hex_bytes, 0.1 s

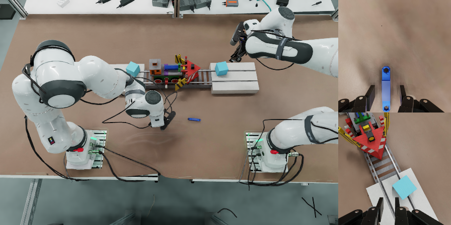R 322 894 652, -28 95 13, 42 0 91, 22. L -85 1145 382, 0 100 1, -58 1 -81, 44. Camera 1157, -2 93 36, 100 2 0

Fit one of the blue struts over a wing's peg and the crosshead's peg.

800800800800800800BFC808801815800800800804
